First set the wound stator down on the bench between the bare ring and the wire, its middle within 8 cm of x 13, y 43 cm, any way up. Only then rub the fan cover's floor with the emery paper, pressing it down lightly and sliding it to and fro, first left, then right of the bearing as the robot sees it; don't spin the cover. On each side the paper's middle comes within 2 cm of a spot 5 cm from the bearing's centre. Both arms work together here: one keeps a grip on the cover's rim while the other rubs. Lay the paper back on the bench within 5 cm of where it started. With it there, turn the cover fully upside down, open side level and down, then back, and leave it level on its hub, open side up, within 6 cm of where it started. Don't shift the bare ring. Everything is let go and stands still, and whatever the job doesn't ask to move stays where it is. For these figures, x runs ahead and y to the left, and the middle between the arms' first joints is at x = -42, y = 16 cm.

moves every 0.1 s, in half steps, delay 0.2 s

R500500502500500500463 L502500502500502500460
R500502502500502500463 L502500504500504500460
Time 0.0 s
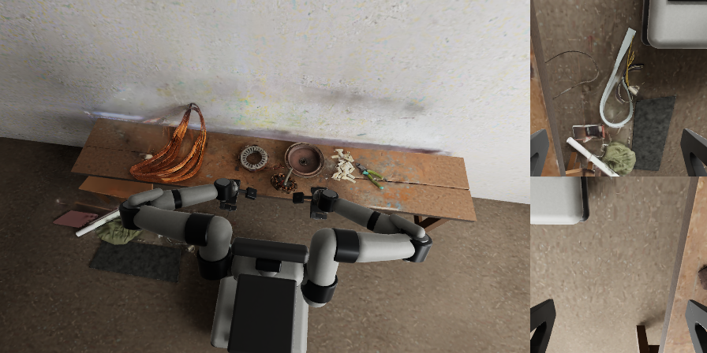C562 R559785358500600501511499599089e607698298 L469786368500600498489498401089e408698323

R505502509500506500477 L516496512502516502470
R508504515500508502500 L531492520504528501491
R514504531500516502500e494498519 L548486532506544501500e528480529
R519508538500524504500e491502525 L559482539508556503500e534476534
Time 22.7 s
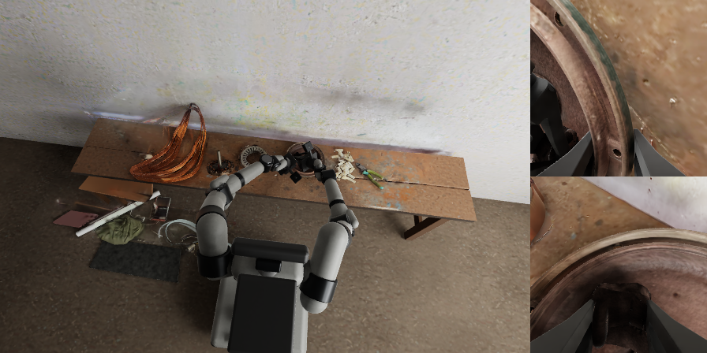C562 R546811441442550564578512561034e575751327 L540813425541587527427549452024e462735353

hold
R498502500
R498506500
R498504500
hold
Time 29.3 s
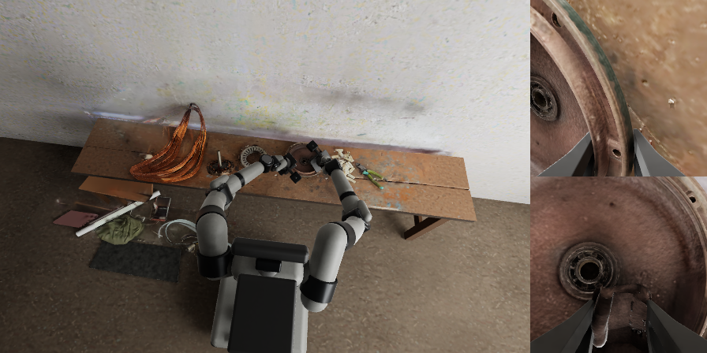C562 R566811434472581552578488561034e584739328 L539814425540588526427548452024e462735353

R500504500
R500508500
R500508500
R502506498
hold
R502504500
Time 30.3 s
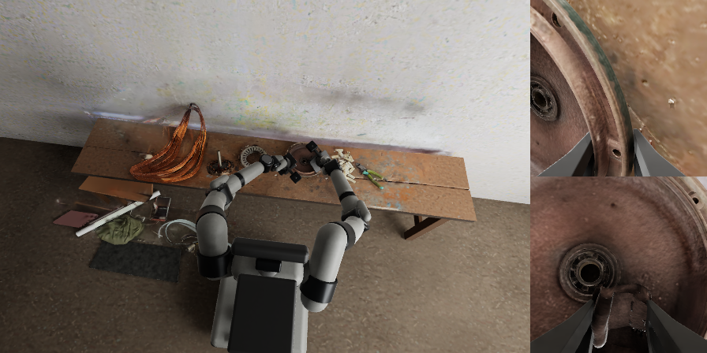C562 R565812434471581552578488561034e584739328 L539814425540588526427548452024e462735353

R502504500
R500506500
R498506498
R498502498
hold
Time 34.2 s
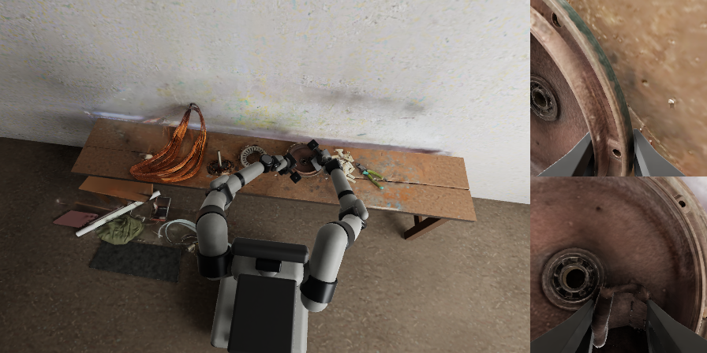C562 R567813437471580553578488561034e582739329 L540814425540588526427548452024e462735353

R473506477
R484504484
R493504491
R508502503
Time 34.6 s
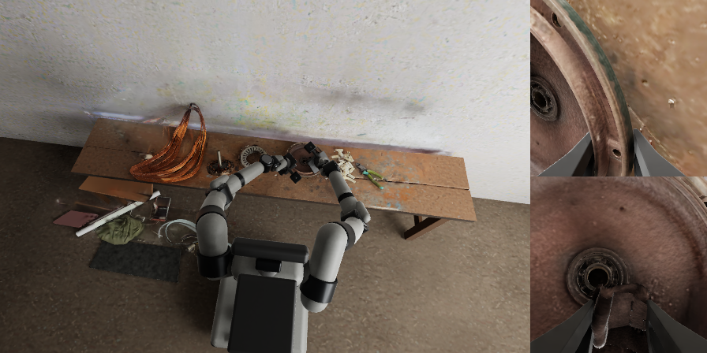C562 R563813434471580553578487562034e583741327 L540814425540588526427548452024e462735353

R517502510
R528498517
R532494518
R523496509
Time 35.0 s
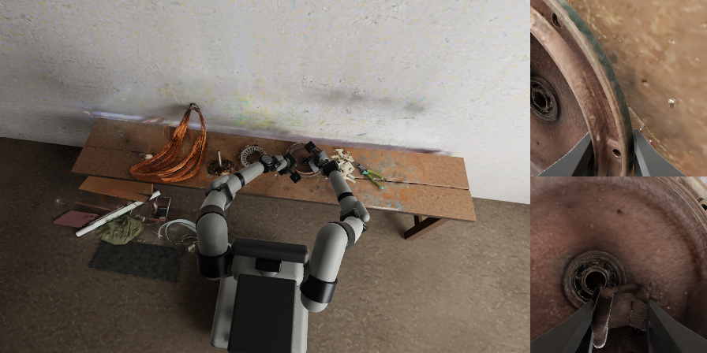C562 R564813435470579553578488561034e583740328 L540814425540588526427548452024e462735353

R512498503
R495500493
R486502484
R477506477
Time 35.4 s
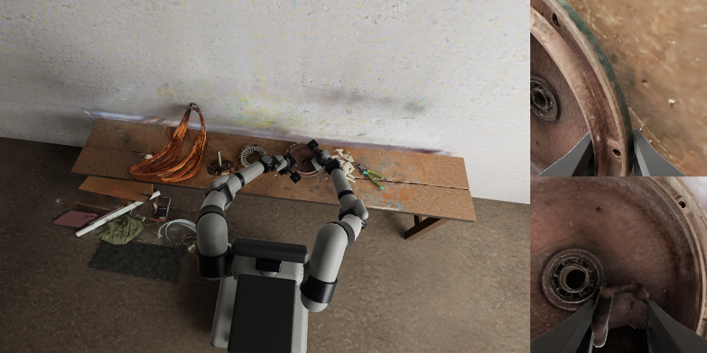C562 R567813437471580553578488561034e582739329 L540814425540588526427548452024e462735353

R473506475
R482504484
R493506491
R508502503
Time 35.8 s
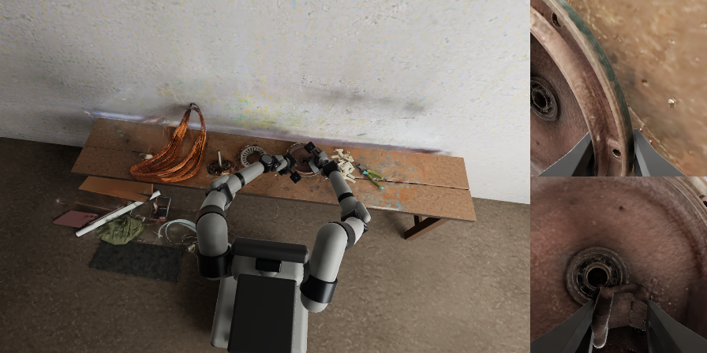C562 R563813434471580553578487562034e583741327 L540814425540588526427548452024e462735353

R518502512
R517500508
R510500501
R506500497
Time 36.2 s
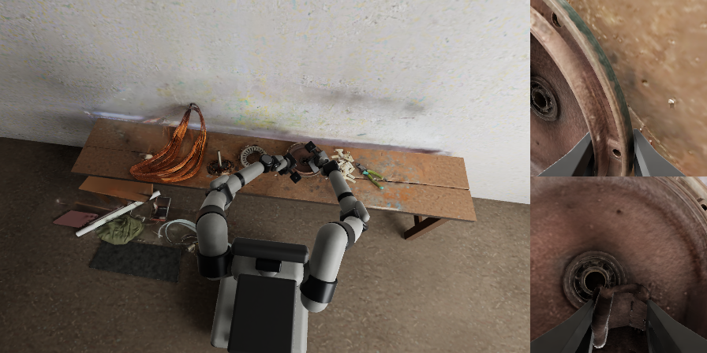C562 R564813435471579553578488561034e583740328 L540814425540588526427548452024e462735353

R506500497
R506500497
R506500497
R506500497
R506500497
R504500500
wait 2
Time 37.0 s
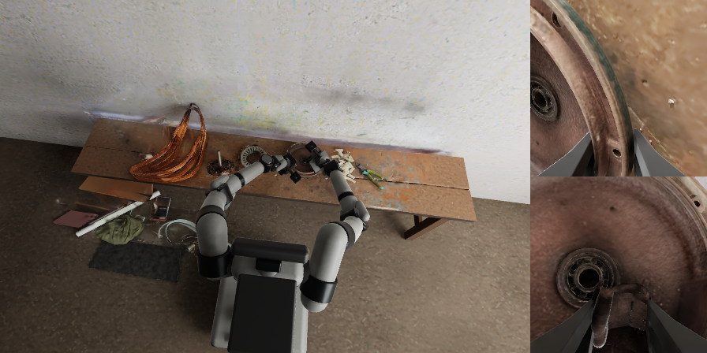C562 R565813435471580553578488561034e583740328 L540814425540588526427548452024e462735353

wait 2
R500498498
R500494500498500500490
R500478498492502497490
R498460498487502496490
R497442490483502494490
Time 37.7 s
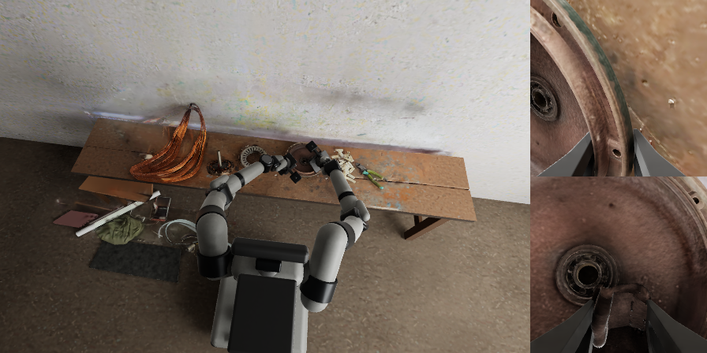C562 R566813434473581551578488561034e583739329 L540814425540588526427548452024e462735353

R494428485483504494490
R498436466483504494490
R503454443481504492490
R510478416479506491490
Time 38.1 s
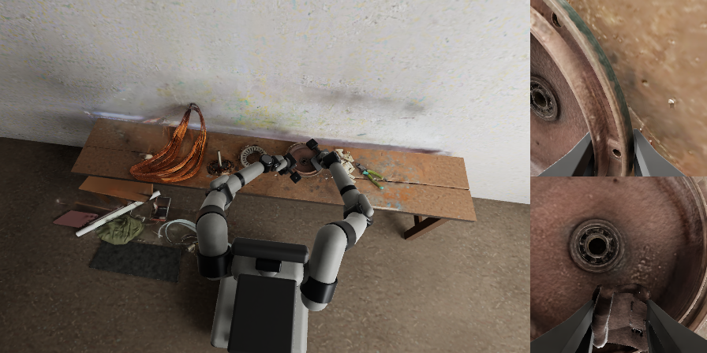C562 R567806428480590538580492560034e585733329 L540814425540588526427548452024e462735353

R513488406479506491490
R515496409481504490490
R515510409481504492490
R506524431485504496490
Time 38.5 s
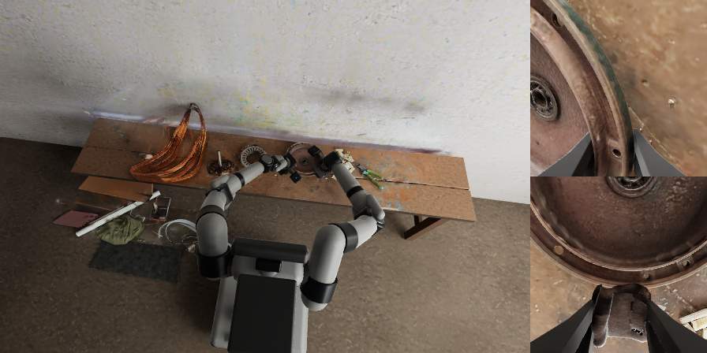C562 R571803410488597522582497557034e592728324 L540814425540588526427548452024e462735353

R502532449489502495490
R493538473
R487538490
R486532504e491506507
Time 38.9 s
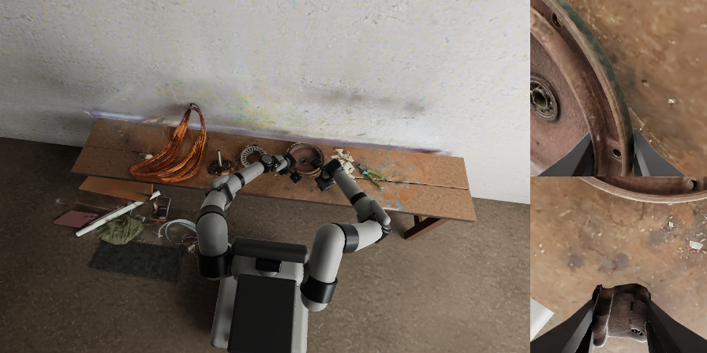C562 R574809395495599511584499554034e596729320 L540814425540588526427548452024e462735353

R489526511e489502509
R484512516
R481500525506498503490
R483498522504498503490
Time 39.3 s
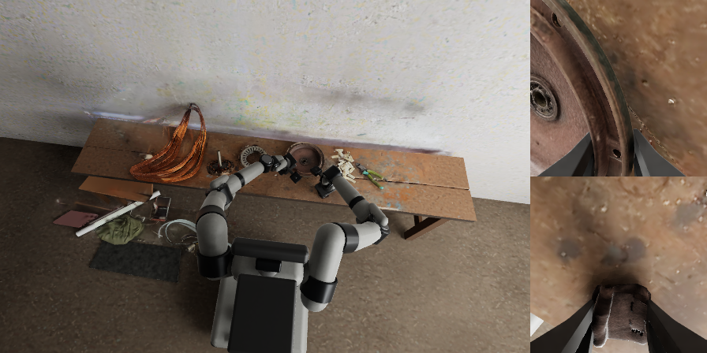C562 R575818391495600508584500554034e595731319 L540814425540588526427548452024e462735353

R486496520506498503490
R488494518506498503519
R486494514504498503519
R486494514504498503517
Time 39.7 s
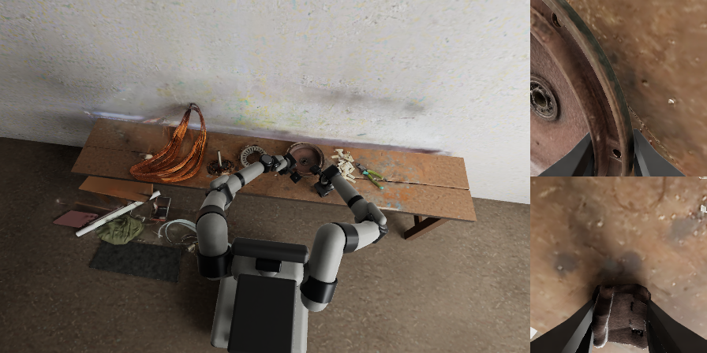C562 R575818393496600509584499554034e594731320 L540814425540588526427548452024e462735353

R486494514504498503500
R484492514504498503500
R484492514504498503500
R487494512
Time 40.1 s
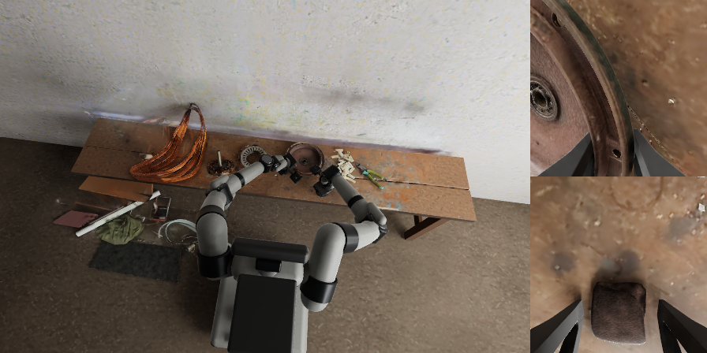C562 R575818393496600509584499554051e594731320 L540814425540588526427548452024e462735353

R493496507
R495496505
R497496504
R499496504
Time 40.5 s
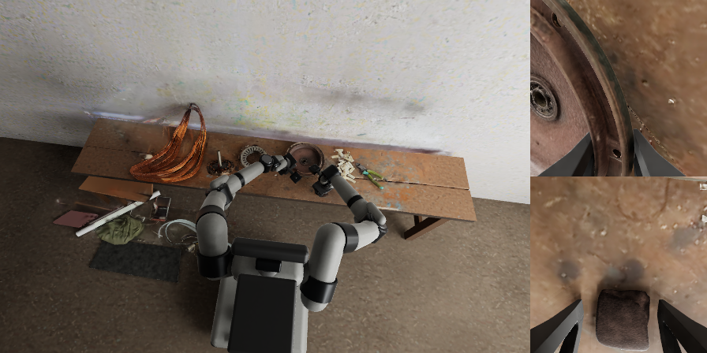C562 R574818394495599510584499555051e594732320 L540814425540588526427548452024e462735353

R500498502
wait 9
R500496500
R500492500
R500476500
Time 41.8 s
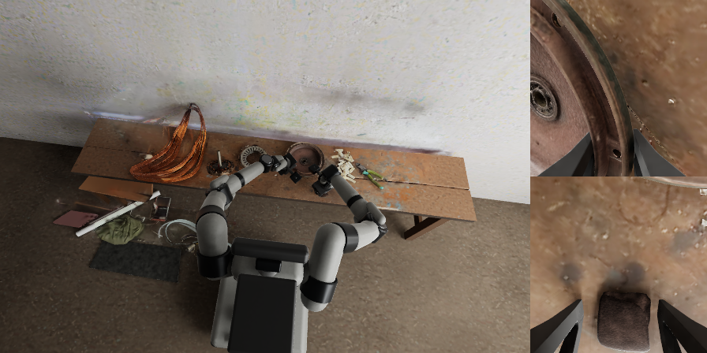C562 R573818394494599510584499555051e594731320 L540814425540588526427548452024e462735353

R502462498
R515446490500498500500
R526438481500496498500
R551444459496492497500 L500498500
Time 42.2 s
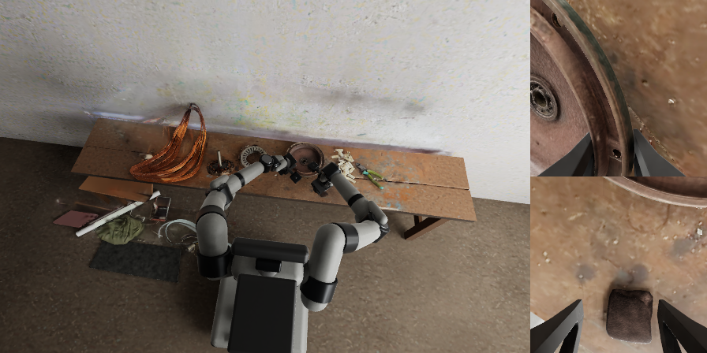C562 R572812395493599512583499556051e596729320 L540814425540588526427548452024e462735353

R565452442494488497500 L500496500
R587464425494482497500 L500490500
R599468421496480497500 L500484500
R598472426497482494500 L498476496
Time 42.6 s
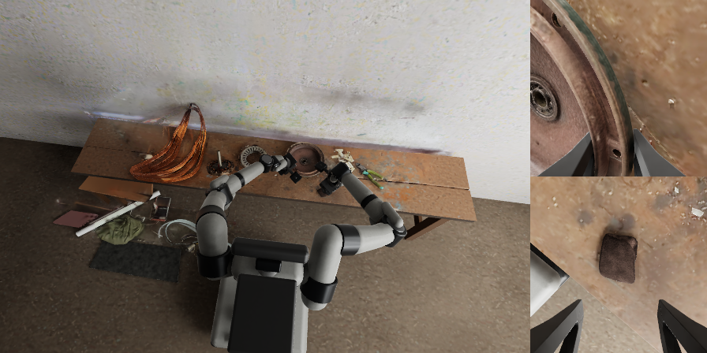C562 R580801388492599510578500563051e603717312 L539814425540588526427548452024e462735353

R586474433497484494500 L500464498
R560482448496488497500 L500450500
R544490460496492497500 L502438502
R519496477 L505436507505500495490
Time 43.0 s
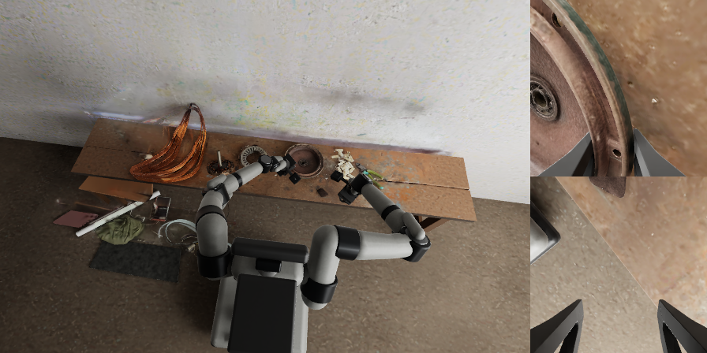C562 R597795375494599508569499572051e609702299 L537813422538589524426545451024e459734352

R508502485 L509442509505502495490
R505502491 L511458507506502497490
R503504492 L511470507
R503504492 L513474506
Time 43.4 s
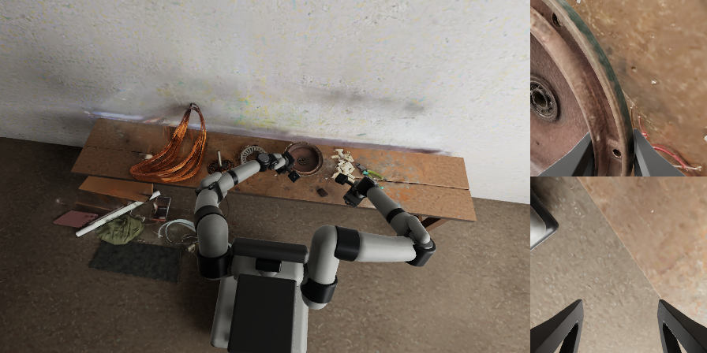C562 R601794372494600507567498574051e609699296 L536806421538589524426545451024e454731353

R503504492 L513474508503500496490
R503504492 L513474508503500496490
R501502494 L513474508505500495490
L515474508505500495490
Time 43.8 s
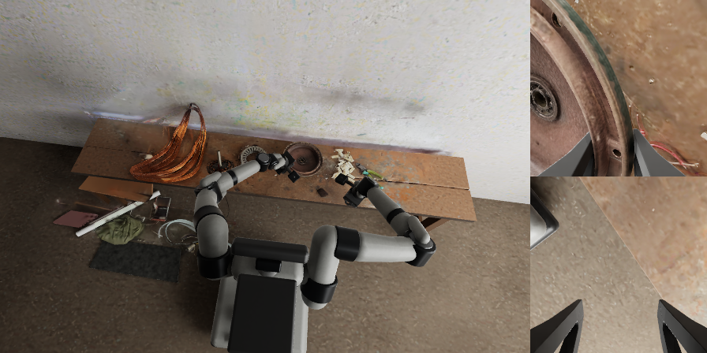C562 R601794372494600507567499574051e609699296 L535806421537590524425545451024e453731353

L513480508503502496490
L507490505
L504494503
L504496501
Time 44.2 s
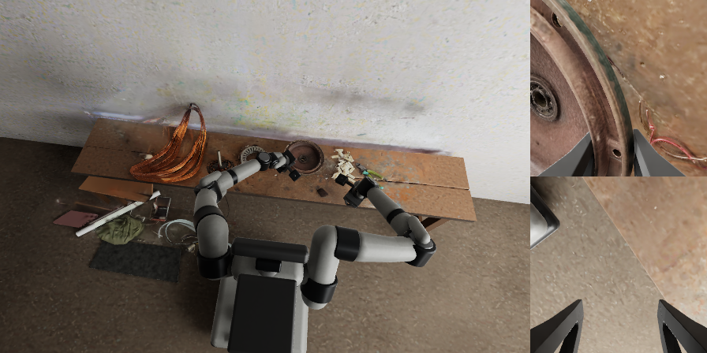C562 R601794371494600507567499575051e609699296 L537803422538589526426546452024e453730353

L502496502
L502496502
hold
hold
hold
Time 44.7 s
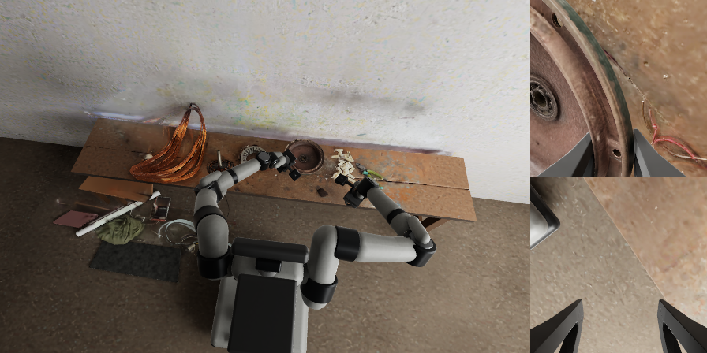C562 R601794371494600506567499575051e609699296 L537803422539588526426547452024e453730353

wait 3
L500498498498498498490
L501490496491496493490
L501484492484496488490
L500472484471494479490
L501468474462492472490
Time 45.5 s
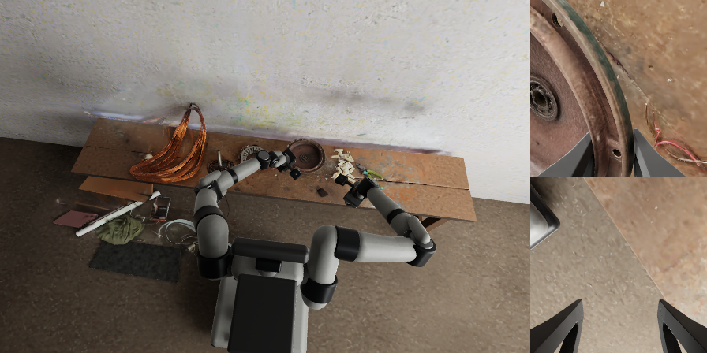C562 R601794371494600506567499575051e609699296 L538801422542588523429548449024e453730353

L502460468453492465490
L502456466449490462490
L502456466447492460490
L504458463447492460490
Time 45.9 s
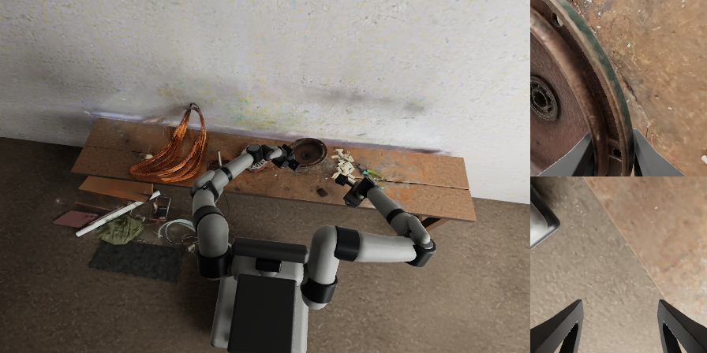C562 R601794371494600506567499575051e609699296 L539791418561579503444546431024e450731352

L504458463447494458490
L502458464447494458490
L504456465448496456490
L506456465448498454490
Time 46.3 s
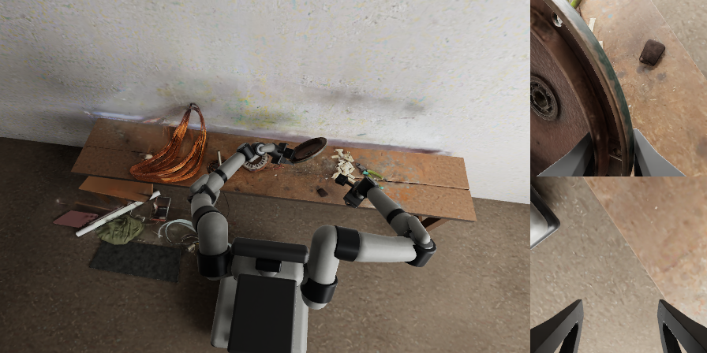C562 R601794371494600506567499575051e609699296 L540780413582555483461531413024e447736350

L508456467448500454490
L512454466448500452490
L514450464450502452490
L512450464450504452490
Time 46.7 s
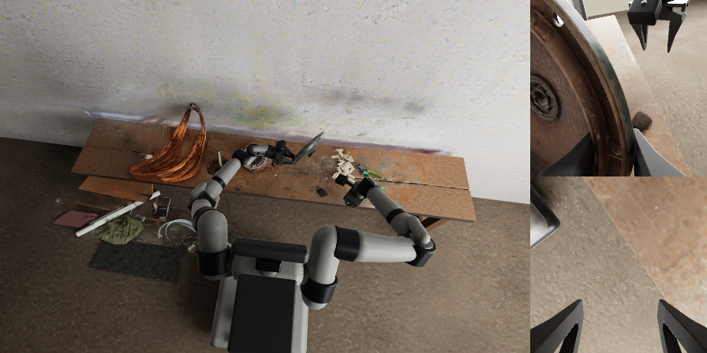C562 R601794371494600506567499575051e609699296 L541770409595517474473508404024e446744346

L510452469450508452490
L510452471451508450490
L510452471451508450490
L510452471450510450490
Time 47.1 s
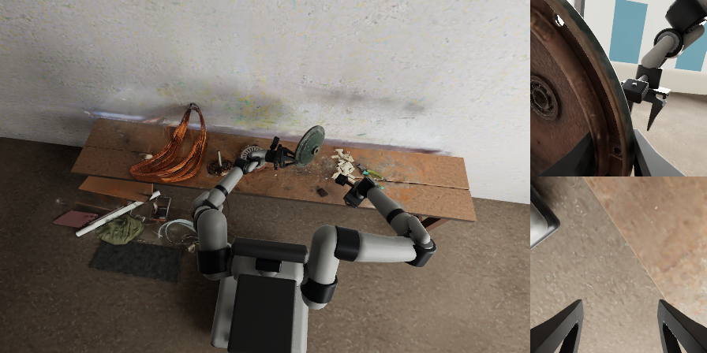C562 R601794371494600506567499575051e609699296 L542760406594476476472483406024e448752342

L509454473450512450490
L507454475450512450490
L505454477450512452490
L505456477450512454490
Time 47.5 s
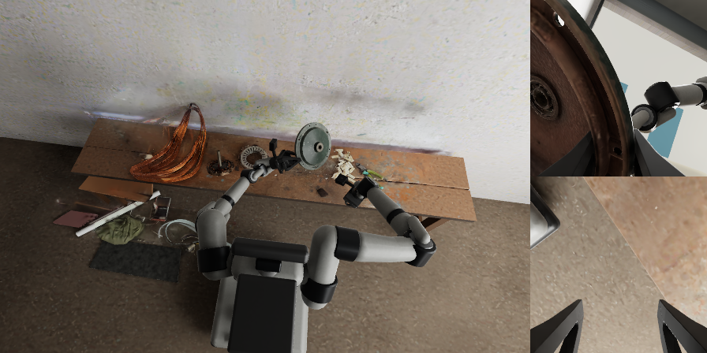C562 R601794371494600506567499575051e609699296 L544751403580440489459461417024e453761335

L507458475452514455490
L509462473452516457490
L509468475461514462490
L507470477468512468490
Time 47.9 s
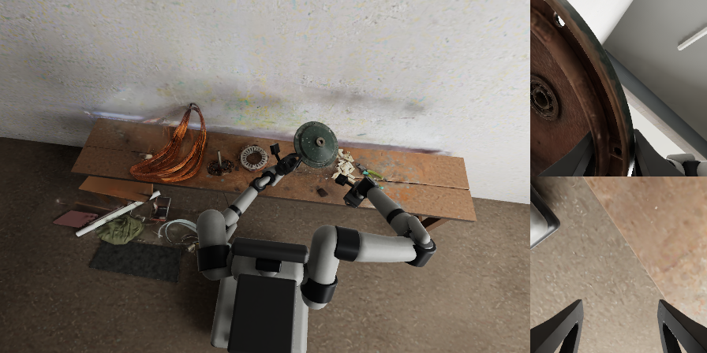C562 R601794371494600506567499575051e609699296 L544744402559420512443448436024e457768328

L504476481479508476490
L504478479488508481490
L502484482494506487490
L502486482499506488490
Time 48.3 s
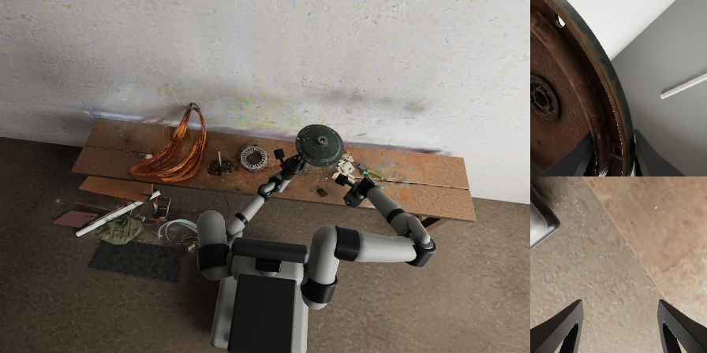C562 R601794371494600506567499575051e609699296 L545740401546416527432446450024e461772322

L504488481501504492490
L504488481501504492490
L504490481501504494490
L502488482503504494490
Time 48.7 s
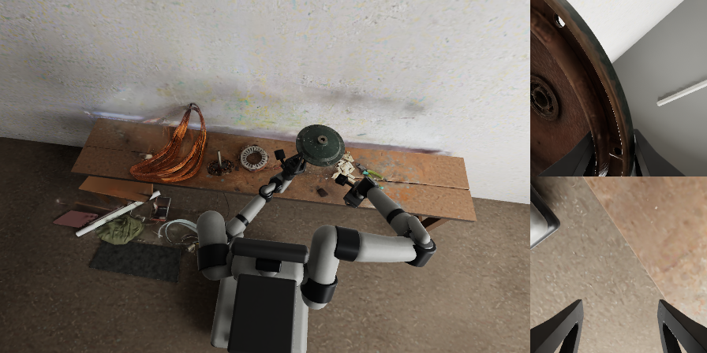C562 R601794371494600506567499575051e609699296 L545740401545415529431447452024e462773321

L501490488503504494490
L499496492
L501500496
hold
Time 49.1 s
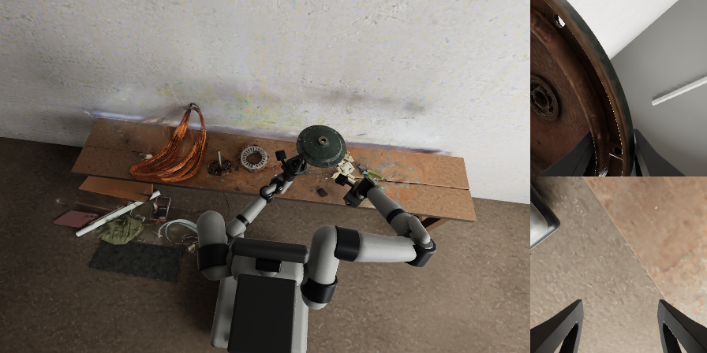C562 R601794371494600506567499575051e609699296 L545738399543414528428449452024e462773321

hold
hold
hold
hold
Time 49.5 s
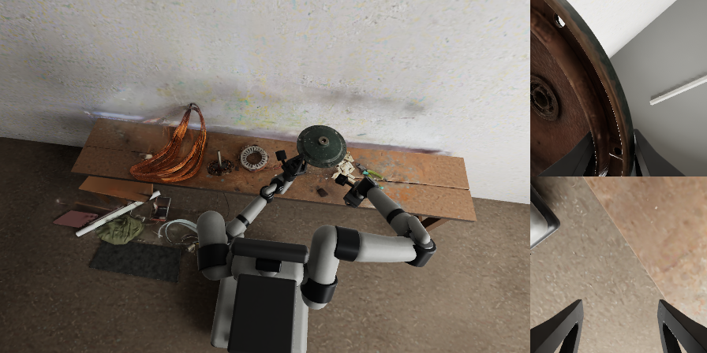C562 R601794371494600506567499575051e609699296 L545738399542414527428450453024e462773321

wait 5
L500500500502498502490
L498506500511496509490
L498512502518496514490
L497522506531492526490
L492526513542488533490
L488532518553486540490
L490534517558484543490
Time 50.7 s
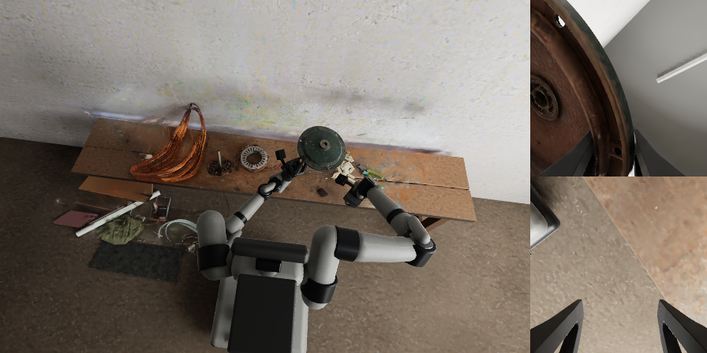C562 R601794371494600506567499575051e609699296 L546742398552416515434450444024e460770325

L490534517560486545490
L486536520558488545490
L485538522558488545490
L483536526558488545490
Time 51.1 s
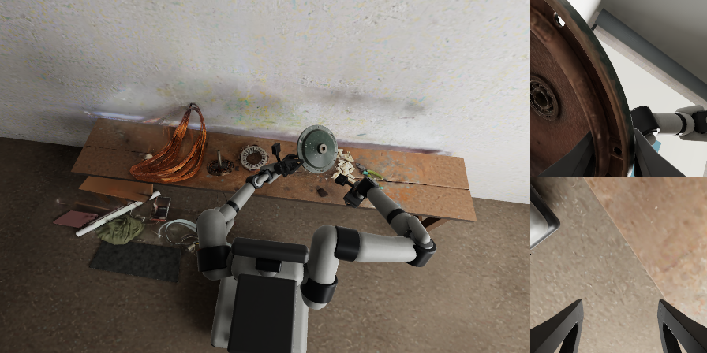C562 R601794371494600506567499575051e609699296 L546750399575435489453459422024e455763333

L485538526558490547490
L485538528558492547490
L485542528556494548490
L488544530556494548490
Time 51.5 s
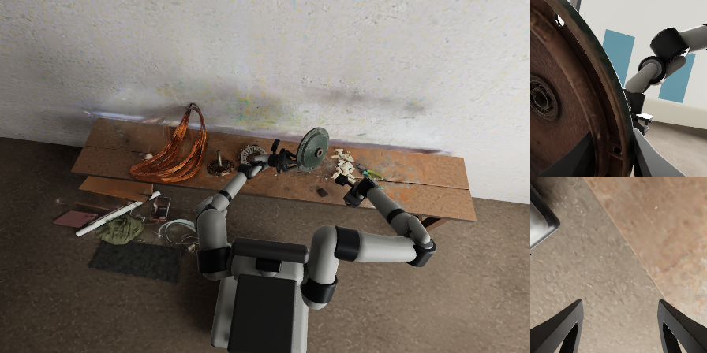C562 R601794371494600506567499575051e609699296 L544760402592471473467481408024e450755340

L486546534558496547490
L485544538558496547490
L485542540558498545490
L485540540558502545490
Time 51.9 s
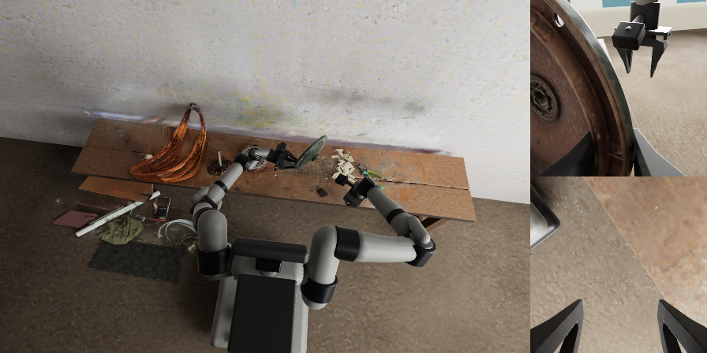C562 R601794371494600506567499575051e609699296 L543772404594516469468505405024e447746345

L487540542560504543490
L485540544560504543490
L486540546559506541490
L487542546561508541490
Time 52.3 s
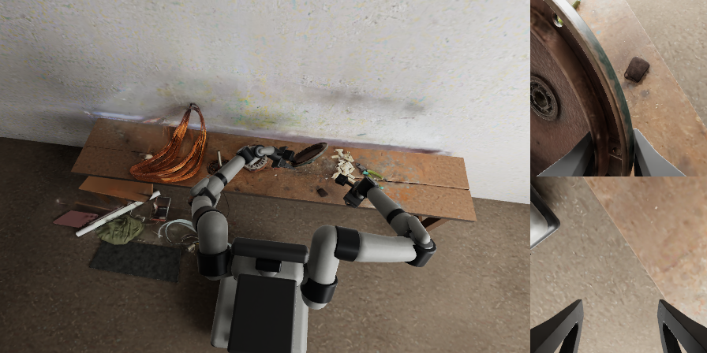C562 R601794371494600506567499575051e609699296 L541784409579557479457528414024e447738349

L492540547561508537490
L498538547559510535490
L499538544552510530490
L501538544547508524490
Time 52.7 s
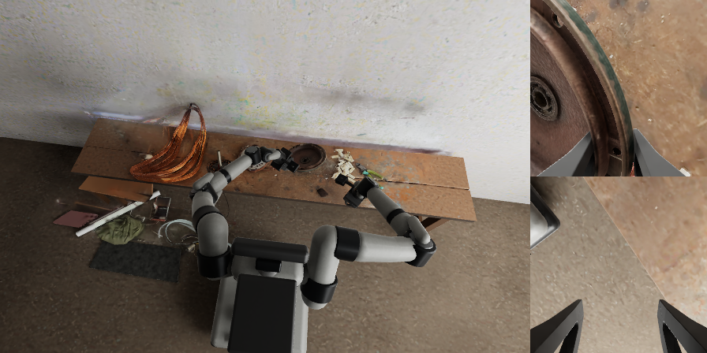C562 R601794371494600506567499575051e609699296 L538797415555583502439542433024e450733352

L501538540534504516490
L504536536524502511490
L506528530514500502490
L510526517508500497490
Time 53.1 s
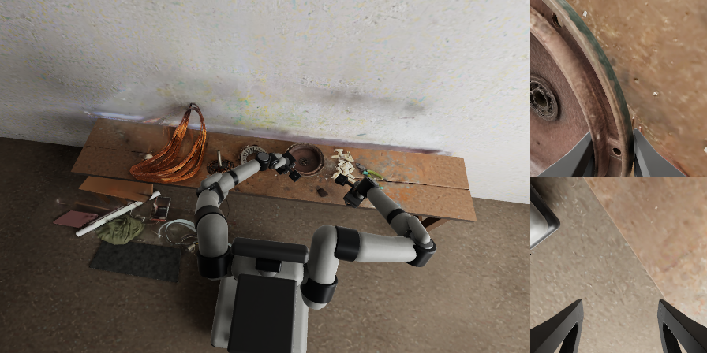C562 R601794371494600506567499575051e609699296 L537807421540589521427545449024e455733352

L508520513505500495490
L504512516505500495490
L501510512
L499510508
